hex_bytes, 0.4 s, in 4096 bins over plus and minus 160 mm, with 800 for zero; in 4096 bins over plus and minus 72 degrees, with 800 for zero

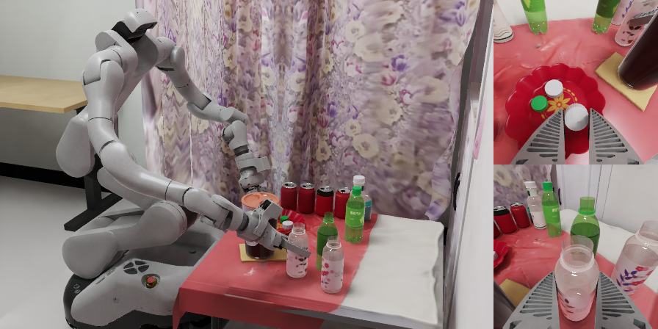R 167 838 1524, 74 56 37, 45 -1 -89, 74. L 70 874 1852, 35 83 -44, -67 -11 -74, 43. Camera 930, 0 34 94, 100 0 0

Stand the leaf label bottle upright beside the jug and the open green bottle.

7ED8027F680E7F88064087BB7F58E6804802809836
